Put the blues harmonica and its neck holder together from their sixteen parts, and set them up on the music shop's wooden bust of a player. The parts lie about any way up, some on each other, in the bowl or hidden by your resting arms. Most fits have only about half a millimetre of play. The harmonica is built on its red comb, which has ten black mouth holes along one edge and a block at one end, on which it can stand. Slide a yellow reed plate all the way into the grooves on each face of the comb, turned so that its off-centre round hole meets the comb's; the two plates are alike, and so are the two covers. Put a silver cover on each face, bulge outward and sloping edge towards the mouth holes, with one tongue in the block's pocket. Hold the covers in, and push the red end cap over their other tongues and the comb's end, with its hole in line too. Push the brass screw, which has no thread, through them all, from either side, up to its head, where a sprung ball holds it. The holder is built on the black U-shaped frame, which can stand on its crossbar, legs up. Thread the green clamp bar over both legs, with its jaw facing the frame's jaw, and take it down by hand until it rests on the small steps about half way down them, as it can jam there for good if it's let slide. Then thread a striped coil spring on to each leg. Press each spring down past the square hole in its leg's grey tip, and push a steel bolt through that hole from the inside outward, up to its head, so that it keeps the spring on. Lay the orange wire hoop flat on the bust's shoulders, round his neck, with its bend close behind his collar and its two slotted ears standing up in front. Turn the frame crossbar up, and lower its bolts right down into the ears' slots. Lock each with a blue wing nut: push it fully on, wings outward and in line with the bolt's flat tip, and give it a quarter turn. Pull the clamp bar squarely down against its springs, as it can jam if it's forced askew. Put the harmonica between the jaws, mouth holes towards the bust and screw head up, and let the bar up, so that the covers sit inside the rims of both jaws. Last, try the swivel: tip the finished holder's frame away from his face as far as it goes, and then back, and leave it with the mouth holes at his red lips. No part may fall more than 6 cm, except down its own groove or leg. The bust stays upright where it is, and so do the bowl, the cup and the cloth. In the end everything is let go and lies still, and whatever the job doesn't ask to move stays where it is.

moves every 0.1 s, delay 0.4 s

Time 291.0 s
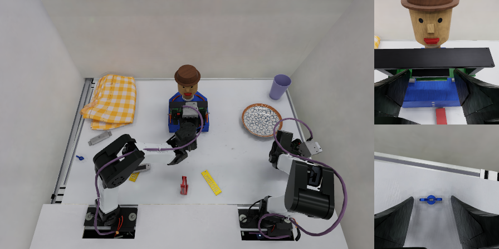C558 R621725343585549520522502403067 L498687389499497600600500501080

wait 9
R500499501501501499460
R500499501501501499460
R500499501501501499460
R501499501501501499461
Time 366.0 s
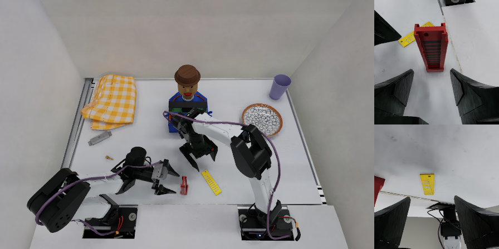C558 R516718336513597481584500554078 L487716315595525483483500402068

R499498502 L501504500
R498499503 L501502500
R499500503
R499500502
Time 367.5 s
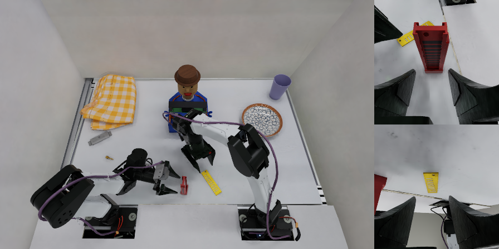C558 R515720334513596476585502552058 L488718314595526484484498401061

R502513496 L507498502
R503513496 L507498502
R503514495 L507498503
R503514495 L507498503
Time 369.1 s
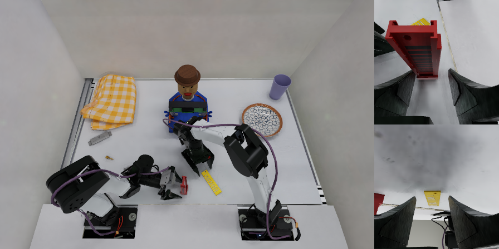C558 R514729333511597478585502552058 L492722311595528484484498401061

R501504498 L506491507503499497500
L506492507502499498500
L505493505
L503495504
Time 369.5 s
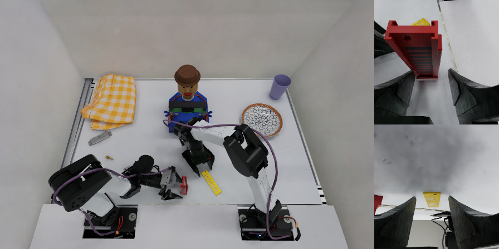C558 R515730333512597477586502552058 L493722311595528484484498401061

L501498500
hold
hold
hold
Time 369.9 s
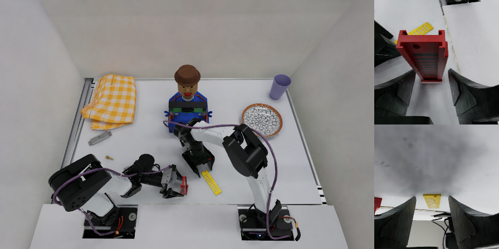C558 R515731332512597477586502552058 L494721313595526486485500401061

hold
L499502499
L499502499
hold
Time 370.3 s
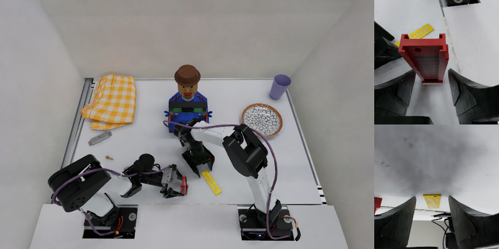C558 R515731332512597477586502552058 L495720313596526486485501401061

hold
hold
hold
hold
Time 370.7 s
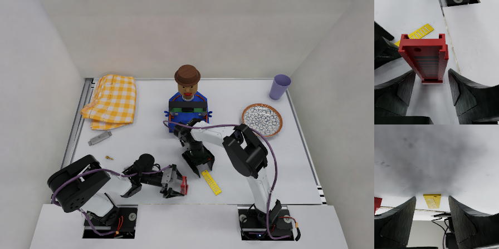C558 R515731332512597477586502552058 L495720313595526486485500401061

R501500499500500499460 L500500500500500500460
R501499500500500499460 L500500500500500500460
R501499499500500500460 L500500500500500500460
R501499499500500500471 L500500500500500500461
R500499499500500500470 L500500500500500500461
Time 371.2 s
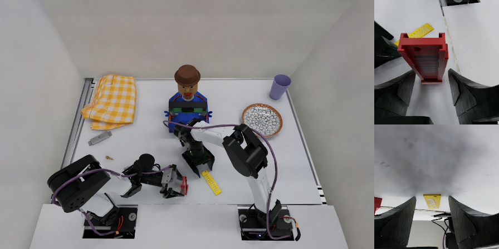C558 R515731332512597477586502552052 L494720313595526486485500401055

R500499500500500500470 L500500500500500500461
hold
hold
hold
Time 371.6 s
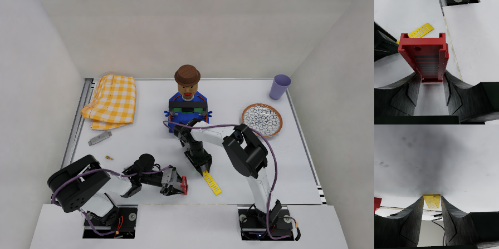C558 R515731332512597477586502551030 L494720313595527486485500401040

hold
R500495501
R500490503
R499482505
R497474508
R494459514505504509490
R495447519508507515490
R498432521513508527490
R498418525517508536490
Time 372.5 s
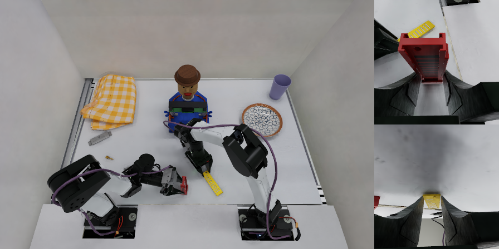C558 R516730332513596476586501551030 L494720313595527486485500401040

R497406526525500546490 L500497500
R492403527532491552490 L500495500
R486409522536484552490 L503495509500499500490
R480414520539480550490 L507496517501497499490
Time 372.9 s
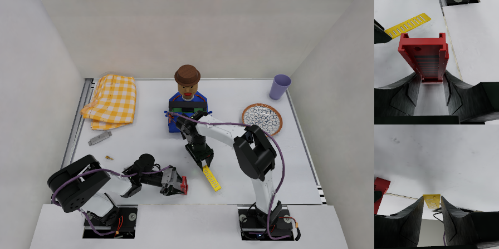C558 R515717335500598482588508547030 L494720313595527486485500401040

R475425513536477547490 L512497528501495499490
R472432508534475545490 L514499535501494499490
R469441503531472543490 L515499539501493499490
R468446500531469542490 L516496540501493498490
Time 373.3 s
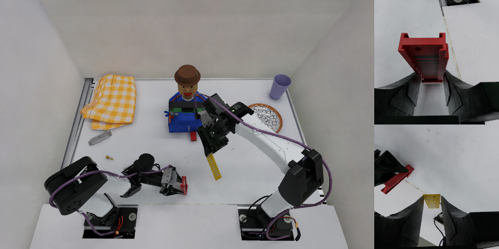C558 R517690339457590508578532554030 L495720313595527486485500401040

R470455499529470538490 L514496533501494498490
R473461499527471534490 L511497528501495498490
R477469499525473531490 L506500518502496499490
R480475498524474529490 L503502512502497499490
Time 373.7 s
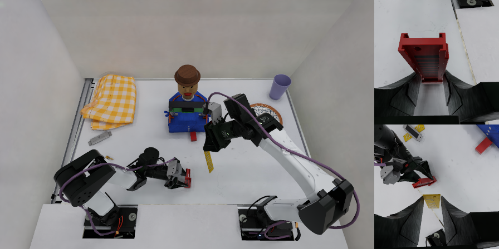C558 R513675338425565516552541575030 L499720321596528490490499400040

R486482500521481523490 L501502508
R491486502519487518490 L501501507
R494488505516492513490 L501500506
R496491507514495511490 L501500506
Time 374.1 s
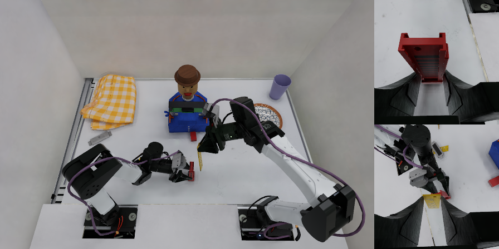C558 R506672336409541504522540589030 L502720327596528494494499400040

R497488507513496509490 L501500506
R498486508512497508490 L501500506
R498483508512497507490 L501500505
R498483507511498507490 L500500504
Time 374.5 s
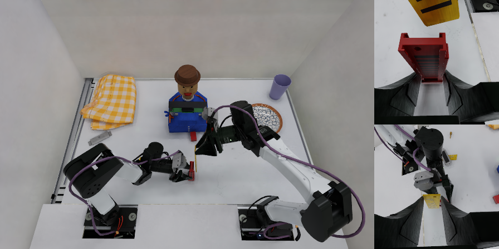C558 R504674334405531496508536593030 L502720328596528495495499400040

R498483507511498507490 L500500503
R498483507510498507490
R499485506510498506490
R499488505508499505490
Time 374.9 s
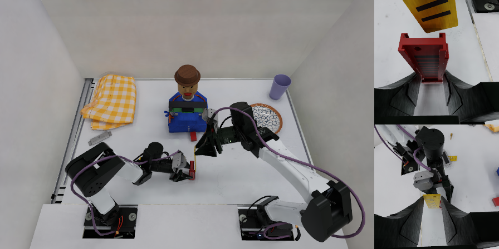C558 R504675334405530495506534594030 L503720329596527496495500400040

R499491503506499503490
R499494501503500502490
R500498501
hold
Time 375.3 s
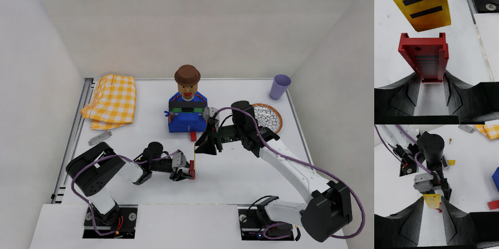C558 R503673336404526496504529596030 L502720329596527496496500400040

hold
hold
hold
R500500497
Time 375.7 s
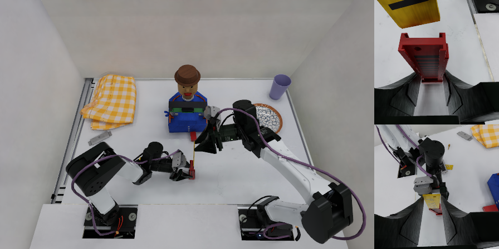C558 R503670336403524496502524597030 L503720329596527496496500400040

R500499494
R500498493
R500500494
R500503497498500498490
R499506498497500498490
R499507498497500498490
R499507498497500498490
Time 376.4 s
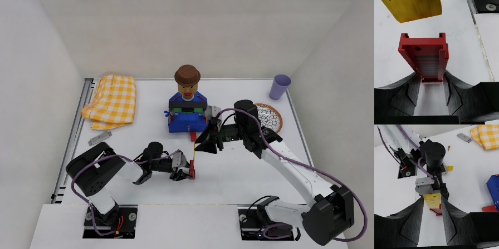C558 R503669336403523497502523597030 L503720329596527496496500400040

R499507499497500498490
R499506499497500498490
R499506499497500498490
R499505500
R500503500
hold
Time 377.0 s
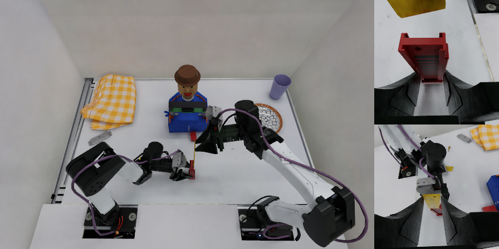C558 R504668335403523496502523597030 L503720329596527496496500400040

hold
hold
R500502502
R500504504501500501490
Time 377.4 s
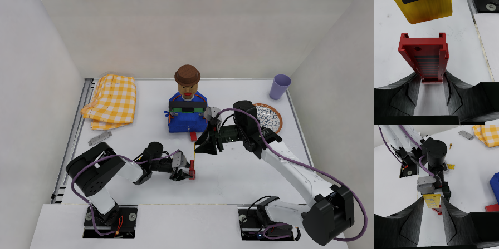C558 R503670335403524495502526597030 L503720329596527496496500400040

R500504504
R500506503
R500506503
R499505503
R498503502
R497500503
R496499503
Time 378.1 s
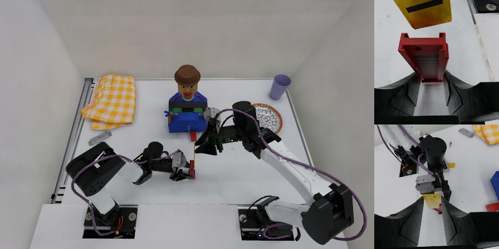C558 R503672335403525495502527596030 L503720329596527496496500400040

R495498502
R495499502
R496499502
R497500503
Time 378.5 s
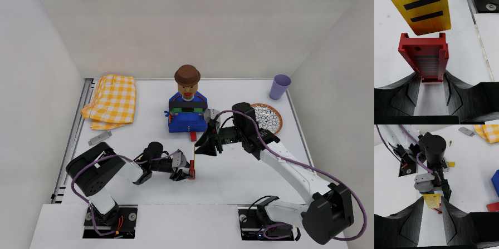C558 R503673335403525495502527596030 L503720329596527496496500400040

R498500506
R499500508
R499500509504501501490
R500498509506501501490
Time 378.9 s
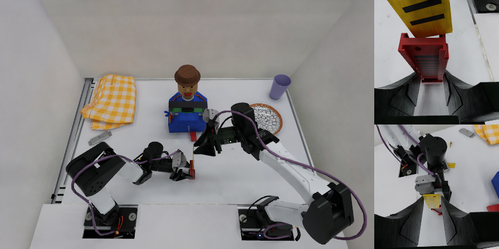C558 R502673335403524495502527596030 L503720329596527496496500400040

R500498506508501501490
R500497504510500501490
R500497502512501501490
R500497500514501501490
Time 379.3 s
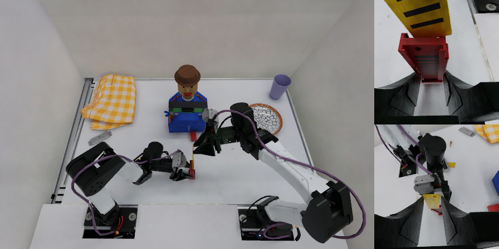C558 R502674335403525495502528596030 L503720329596527496496500400040

R500497498514500501490
R500497498514500501490
R500498499513501501490
R500499499514501501490
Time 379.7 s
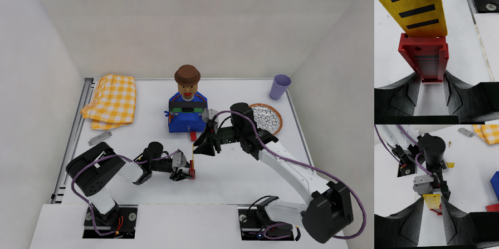C558 R502673335403525496503525597030 L503720329596527496496500400040

R500500498515501501490
R500501498515501501490
R500503498513501501490
R500505498510500501490
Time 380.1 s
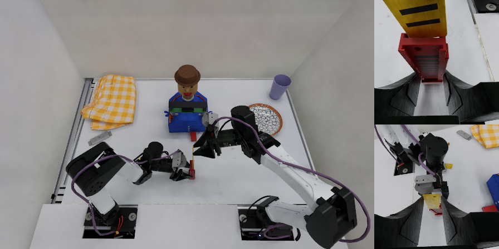C558 R502673333403525498502517598030 L503720329596527496496500400040

R500507498508500500490
R500508498507500500490
R500508499506500499490
R500508500504500499490
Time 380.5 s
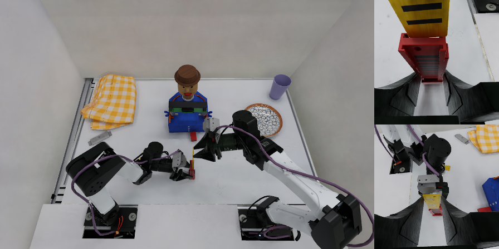C558 R502672331403525500502508600030 L503720329596527496496500400040

R500509502503500498490
R500509502
R500509502
R501509502
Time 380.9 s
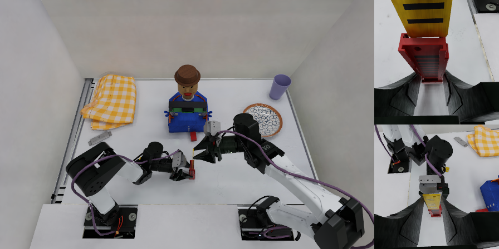C558 R502672329403523500501504600030 L503720329596527496496500400040

R501509503
R501509503
R501509503
R502507501499501498490
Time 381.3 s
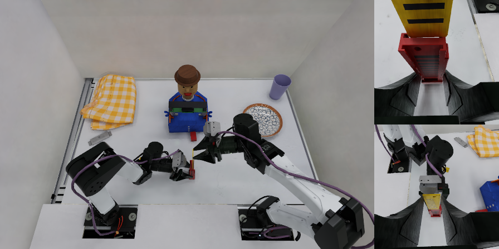C558 R502672329403523500501503600030 L503720329596527496496500400040

R502504499498500498490
R502502497496500498490
R503500495495499498490
R503499493494499498490
R503498496492499498490
R504497499490499498490
R505495502488500498490
R505494503487499499490
R505493502488499500490
R504492503489499500490
R504492504489500500490
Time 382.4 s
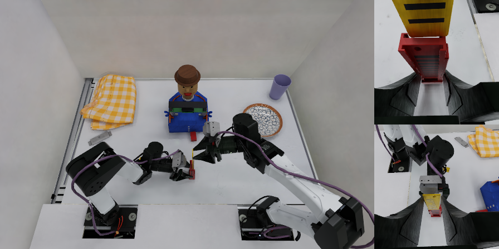C558 R502672329403524499500504600030 L503720329596527496496501400040

R504492505488500500490
R504492506488500500490
R504491504490500501490
R503491505492500501490
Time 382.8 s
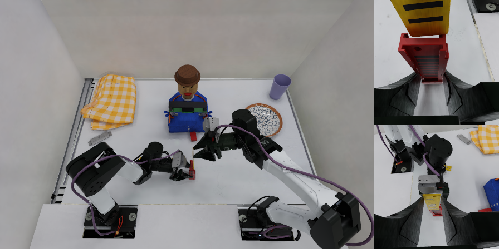C558 R502672331403525497500511599030 L503720329596527496496501400040

R502486505495500503490
R501482507496499504490
R500480507497499505490
R499481505499498505490
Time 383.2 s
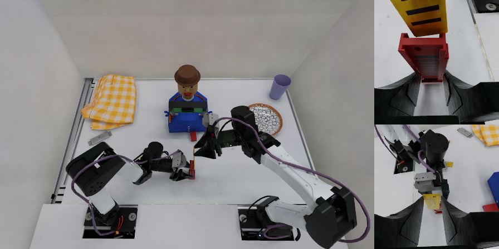C558 R503675333404527497503520598030 L503720329596527496496501400040

R499482502500498505490
R500483501501498505490
R500485501501498505490
R498485500501498505490
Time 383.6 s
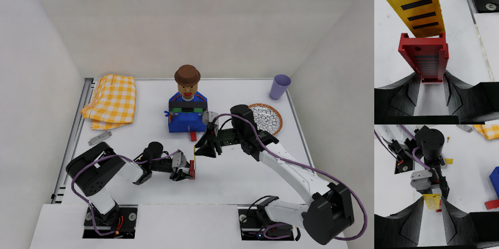C558 R503676335404528497504525597030 L503720329596527496496501400040

R497485500501498505490
R495485499501498505490
R495486500500498505490
R495487500500498505490
R495488500500497504490
R497488502501497504490
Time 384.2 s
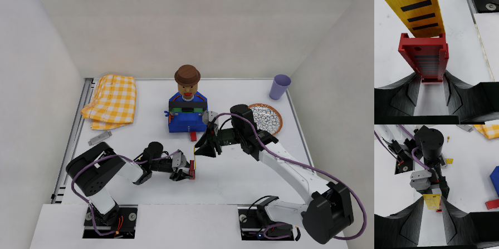C558 R503676335404528497505525597030 L503720329596527496496501400040

R498487504501498504490
R498486504501498504490
R499483505502498505490
R499483506502498505490
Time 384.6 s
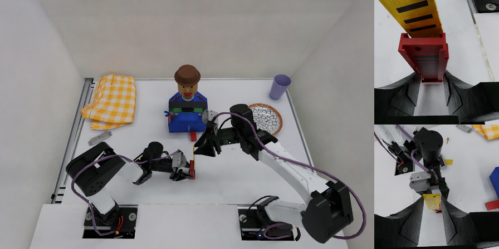C558 R503676336404527497505526596030 L503720329596527496496501400040

R499482506503498505490
R499480506503497505490
R500478507504498506490
R500477506504498506490
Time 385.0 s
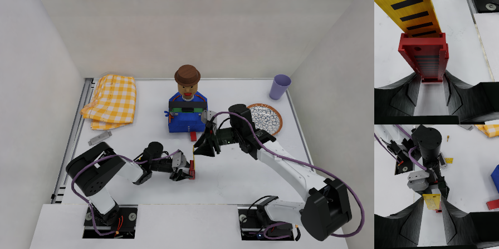C558 R502678336404528497505528596030 L503720329596527496496501400040

R500478504504498506490
R499478503504497506490
R499477503504497506490
R499477503504497506490
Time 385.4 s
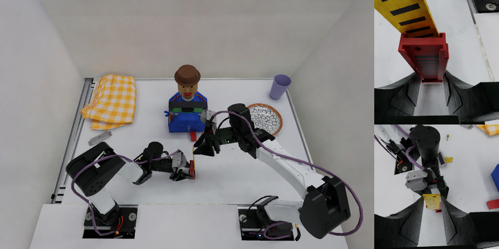C558 R502679337404529497505529596030 L503720329596527496496501400040

R499480503504498505490
R499487501502498503490
R499493500
R499495500
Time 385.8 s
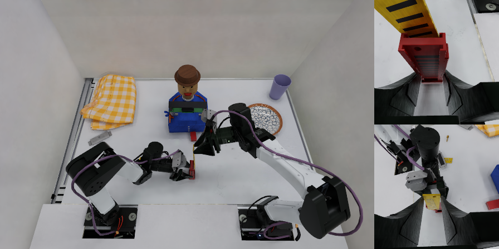C558 R502677337404527496504528596030 L503720329596527496496501400040

R499497500
hold
hold
hold
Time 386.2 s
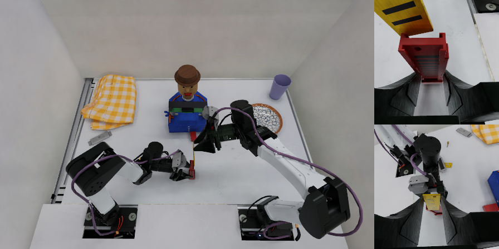C558 R502673338403525496502526596030 L503720329596527496496501400040

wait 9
R503501499500502502490
R506500497500503504490
R508500496501503506490
R506500493501502505490
R503498490500501504490
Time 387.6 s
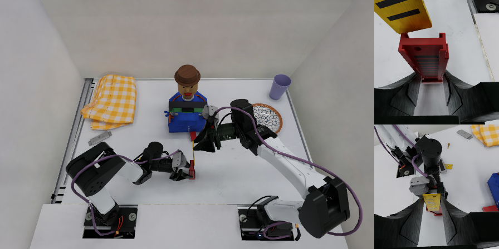C558 R502673338403524495501526597030 L503720329596527496496500400040

R501498490
R500501490
R499503490
R497504491
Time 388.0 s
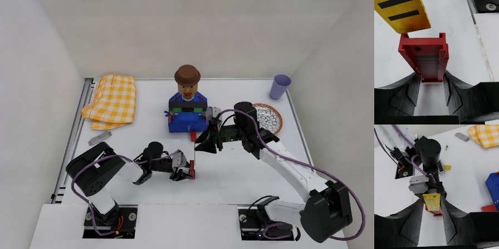C558 R504673338402521498503524597030 L503720329596527496496500400040

R495506491
R495506493
R496506494498501500490
R498506498
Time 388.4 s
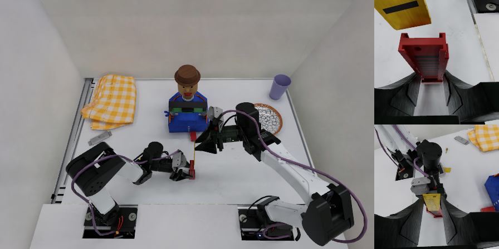C558 R503671337402519498502523597030 L503720329596527496496500400040

R500507501498502499490
R501508503498502499490
R500508504498502499490
R500508505498502499490
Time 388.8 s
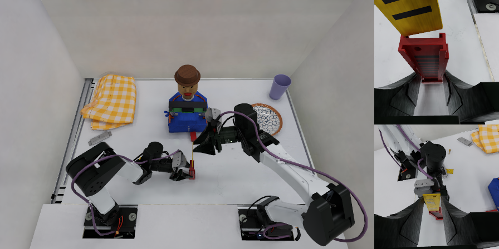C558 R502671336402518496500523597030 L503720329596527496496500400040

R500506505498502499490
R501504505
R501504506
R501504505498502499490
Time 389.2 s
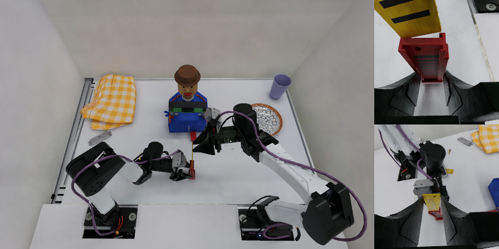C558 R502672336402518496500524597030 L503720329596527496496500400040

R501504505499503499490
R501504505499503499490
R501504505499503499490
R501503505499503499490
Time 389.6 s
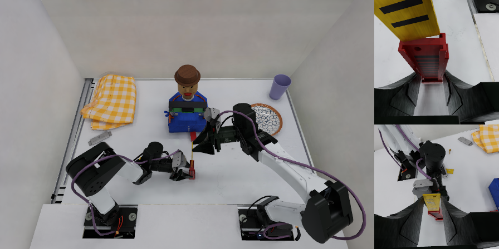C558 R501672336402518495499524597030 L503720329596527496496500400040

R501503504499503499490
R501503504499503499490
R501503503
R501503502
R501503501
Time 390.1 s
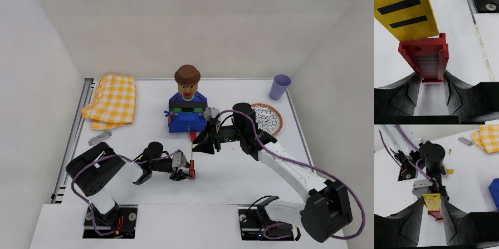C558 R501672337402518495499524597030 L503720329596527496496500400040

R501503500
R500503498
R500503497
R500502497
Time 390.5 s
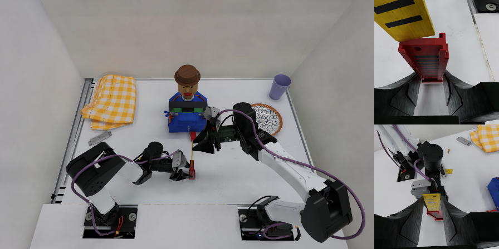C558 R501672338402518497502524597030 L503720329596527496496500400040

R500502497
R500502497
R500502497
R500502497
